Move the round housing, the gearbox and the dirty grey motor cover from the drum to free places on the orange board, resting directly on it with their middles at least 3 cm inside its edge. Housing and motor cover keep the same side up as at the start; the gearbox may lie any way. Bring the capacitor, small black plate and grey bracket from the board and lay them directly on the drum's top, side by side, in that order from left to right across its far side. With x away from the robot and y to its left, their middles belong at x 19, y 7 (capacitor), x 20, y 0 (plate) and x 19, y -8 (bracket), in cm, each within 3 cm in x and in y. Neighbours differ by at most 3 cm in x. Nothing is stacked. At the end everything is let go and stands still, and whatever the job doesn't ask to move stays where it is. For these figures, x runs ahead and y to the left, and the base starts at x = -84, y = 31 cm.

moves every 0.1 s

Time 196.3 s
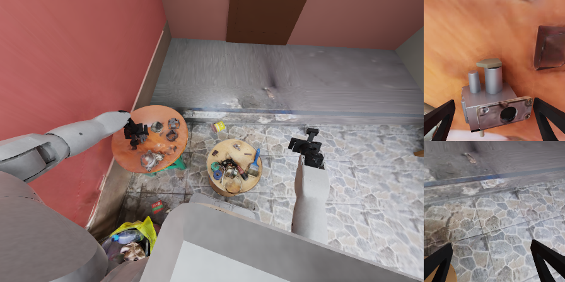C566 R623682327535562570593484467089e564650188 L381715353500600500403500475090e369593268 E518566

L500498502
hold
L500498501
L501498501
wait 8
L499492500
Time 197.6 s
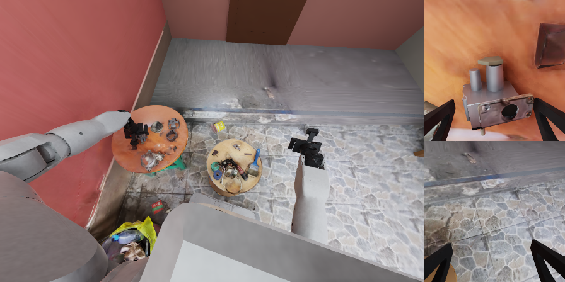C566 R623682327535562570593484467089e564650188 L381715354500600500403500475090e368592268 E518566

L499484500
L500473499
L496465500
L498463499501501501460
L503464497501502501460
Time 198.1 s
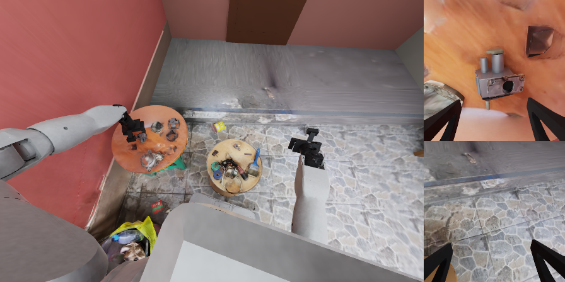C566 R623682327535562570593484467089e564650188 L383702353500600500403500476065e364583267 E518566

L516474492500504500465
L524482489500505500486e493479501
L537492485500507500500e497488501
L546494485500509500500
L555495486502510499500
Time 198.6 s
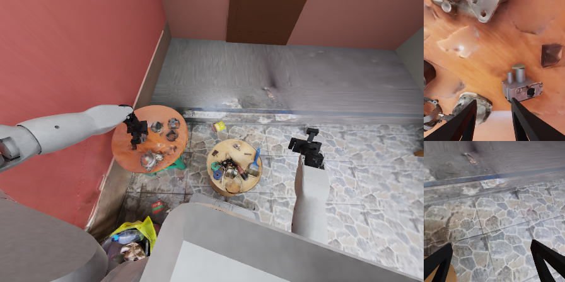C566 R623682327535562570593484467089e564650188 L398696346499600500401499487040e361577267 E518566

L560497481501511499500
L562499478500512499500
L561500478500511498500
L555499482500510498500
L549498485500509499500
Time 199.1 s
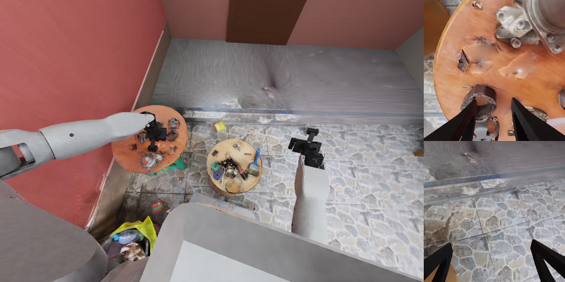C566 R623682327535562570593484467089e564650188 L425696336499600500400499506040e364583268 E518566

L539502489501507499500
L532508490501505499500
L519516492500503500500
L512522496
L506520499e508509505
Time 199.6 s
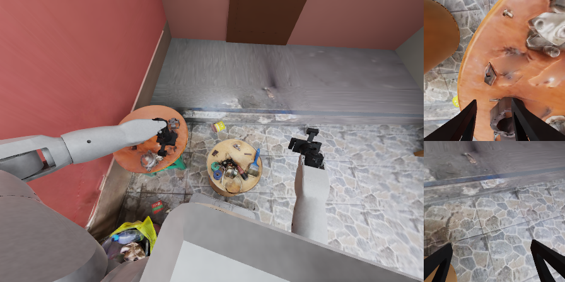C566 R623682327535562570593484467089e564650188 L436703332499600500401499513040e368592268 E518566

L503515500e506503505
L502503504
L501496509
L500496506
L499498502
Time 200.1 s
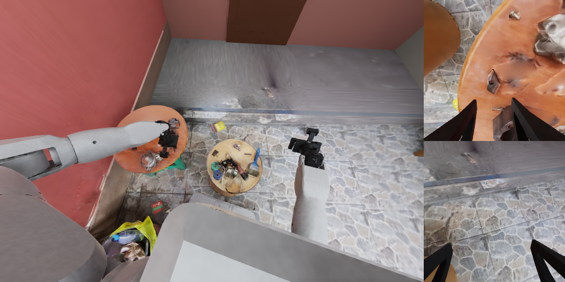C566 R623682327535562570593484467089e564650188 L437706331499600499401499513040e370593270 E518566

L499498502
L500498502
L500498501
L500498501
L500498501
L500498501
L500498501
L500498501
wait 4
L500505500
L501510500
L501518500
L506524498
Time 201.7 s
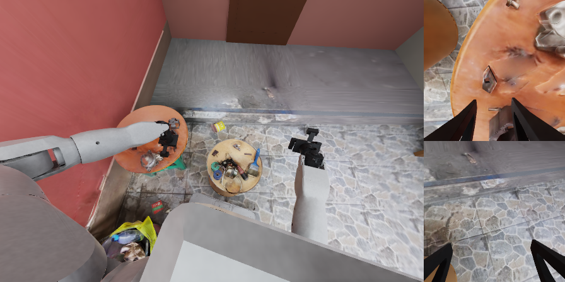C566 R623682327535562570593484467089e564650188 L436710334499600501401499513040e371595270 E518566

L505524496
L504520496
L503514497
L501510497e504501504
L501505497e502498504
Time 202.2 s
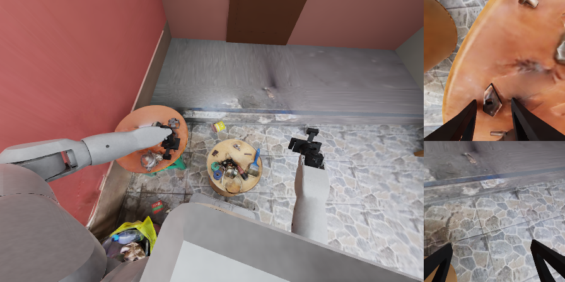C566 R623682327535562570593484467089e564650188 L437718333500600501401500513040e374600270 E518566

hold
L501501499500499500461
L500501499500499500461
L499501499500500500476
L498501499500500501481
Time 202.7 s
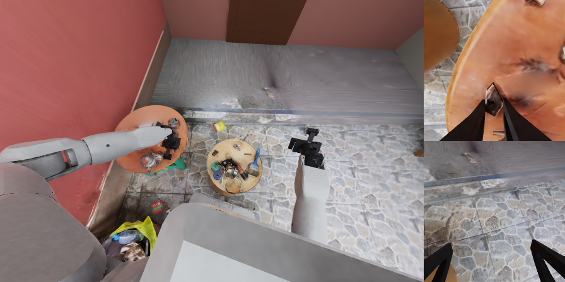C566 R623682327535562570593484467089e564650188 L438718333501600500401501512020e374599271 E518566

L498500499500500501481
L498500499500500501481
L498492499
L498484499
L498474498
L498467500
L498472500
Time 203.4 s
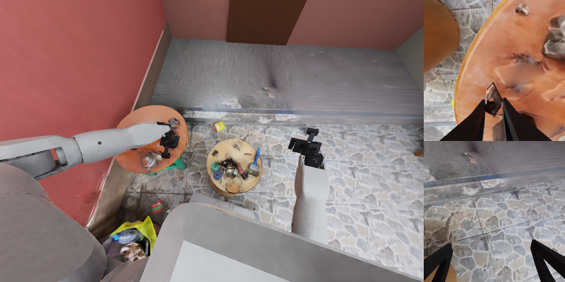C566 R623682327535562570593484467089e564650188 L438710332500600500401500511020e371595270 E518566

L498479500
L500489499
L501495499
L502498499
L502498499
L502498499
L501498499
L502498499
L502498499
L502498499
L502498499
L502498499
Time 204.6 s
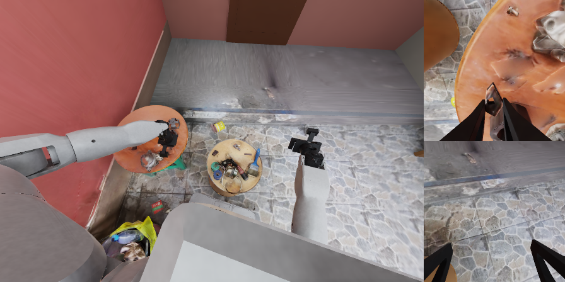C566 R623682327535562570593484467089e564650188 L437706332499600501401499512020e369592270 E518566

L502498499
L501498499
hold
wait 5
L507499501500499500490
L514499501500497500490
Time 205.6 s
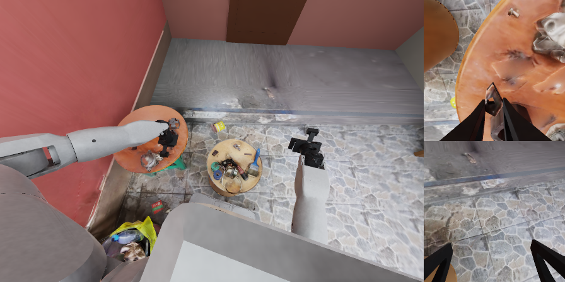C566 R623682327535562570593484467089e564650188 L438706332499600500401499511020e370593271 E518566

L528499502500495499490
L536498503500494499490
L548498504500492498490
L555498505501491498490
L563500505501490498490
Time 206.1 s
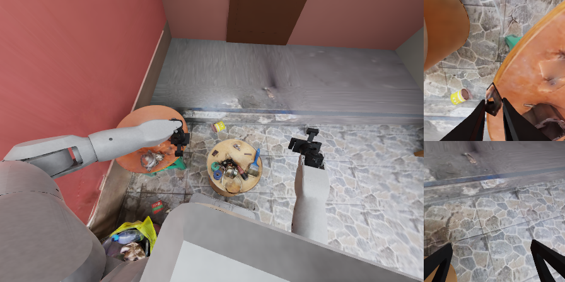C566 R623682327535562570593484467089e564650188 L457706333498600500400498497020e380604274 E518566

L567502505500489498490
L570504505500488498490
L567504506501489499490
L545502503500493499490
L544504503500493498490
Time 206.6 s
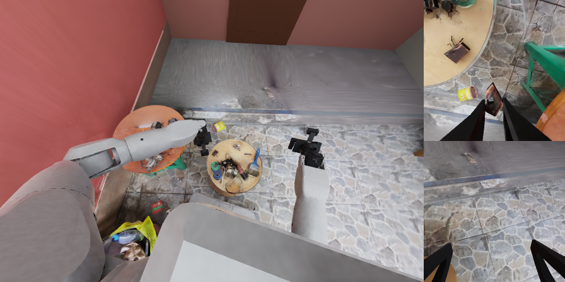C566 R623682327535562570593484467089e564650188 L485708334500600499402500481020e399619278 E518566

L525503504500494500490
L535505506501492500490
L530502502501495499490
L541505503500493499490
L529504501500495500490
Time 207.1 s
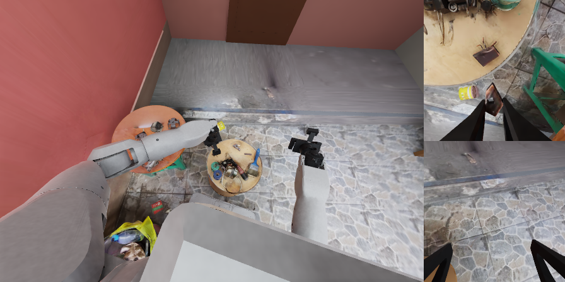C566 R623682327535562570593484467089e564650188 L499711335500600499405500470020e411626279 E518566

L538507504500493500490
L531504502500495499490
L534510503500494500490
L541515502501492500490
L535525504501492500490
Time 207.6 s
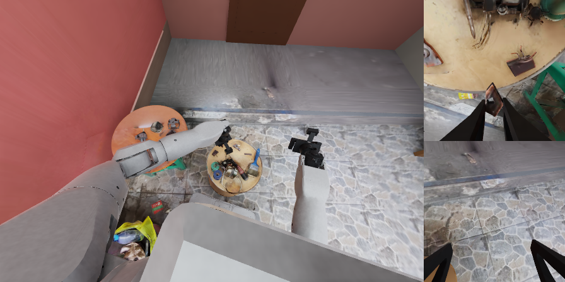C566 R623682327535562570593484467089e564650188 L514717338499600500409499458020e427631280 E518566

L533530498500496499490
L518533498
L507534500
L500527502
L500520501
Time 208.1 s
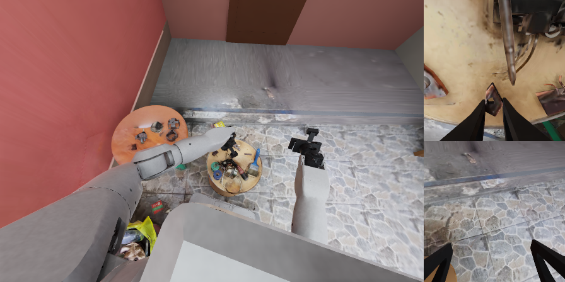C566 R623682327535562570593484467089e564650188 L521733337499600500410499456020e440635279 E518566

L501513501
L502509501
L503504500
hold
L500499501500499500518
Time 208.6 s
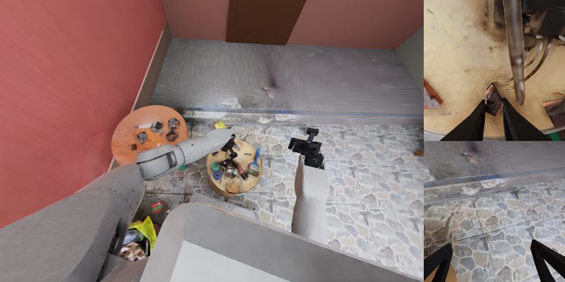C566 R623682327535562570593484467089e564650188 L521736337500600500410499456020e442636278 E518566

L500499501500499500518
L500499501500500500516
L502499501
L502499501
L502499501
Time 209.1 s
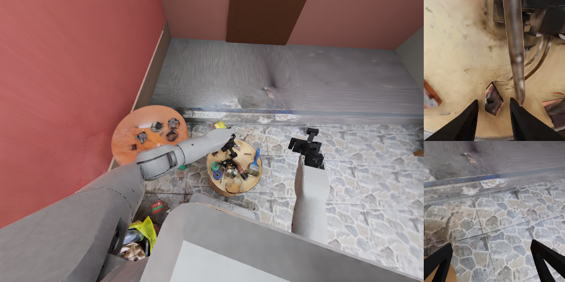C566 R623682327535562570593484467089e564650188 L521736337499600499410499456036e442635278 E518566

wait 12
L500491500
L500484500
L500473499
L496466500
L495459501
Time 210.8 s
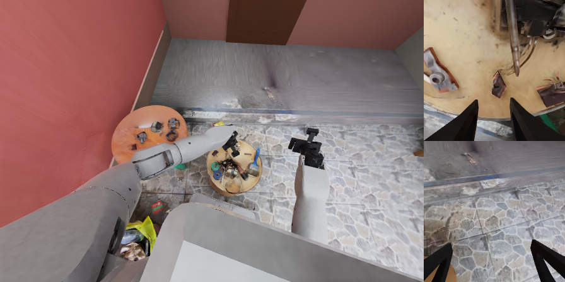C566 R623682327535562570593484467089e564650188 L523726337500600500410500456036e438634279 E518566

L495455500
L496459500
L497465500
L497474500
L496481500
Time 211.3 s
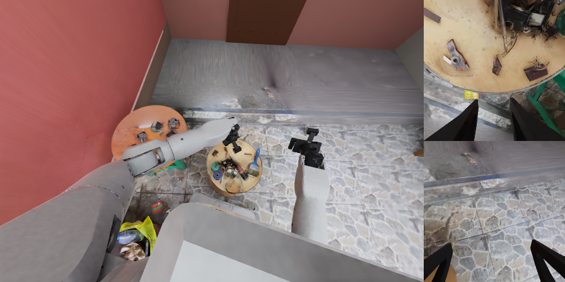C566 R623682327535562570593484467089e564650188 L523710337500600500410500456036e432632281 E518566

L496490500
L497495500
L497497499
L497497499
L497498499
L497498499
L497497499
L497498499
L497498499
L497498499
L497497499
L497497499
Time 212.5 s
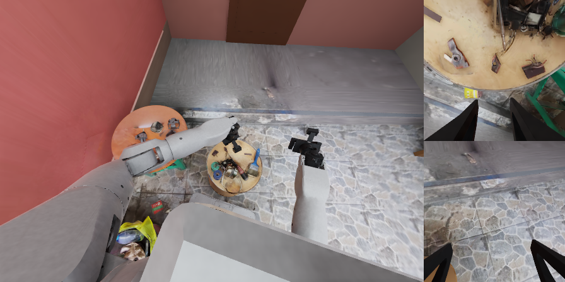C566 R623682327535562570593484467089e564650188 L522708337500600500410500456036e431631282 E518566

L498498500
L498498499
L498498499
L498498500
L498498500
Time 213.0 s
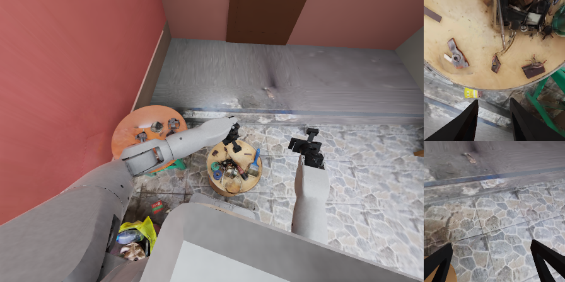C566 R623682327535562570593484467089e564650188 L522708337500600500410500456036e431631282 E518566

L498498499
L498498500
L498498499
L498498499
L498498500
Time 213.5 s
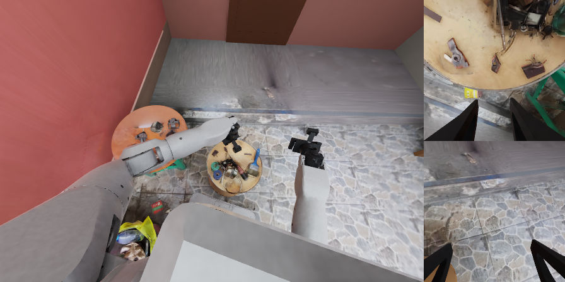C566 R623682327535562570593484467089e564650188 L522708337500600500410500456036e431631282 E518566

L498498499
L498498499
L498498500
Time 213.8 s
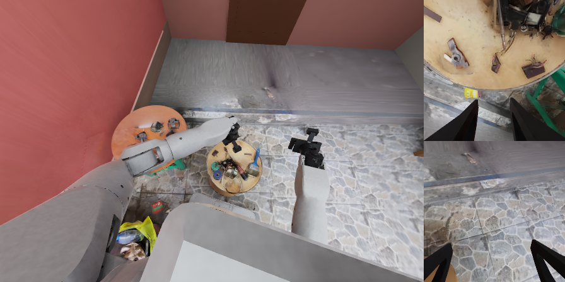C566 R623682327535562570593484467089e564650188 L522708337500600500410500456036e431631282 E518566

L498498499
L498498499
L498498499
done
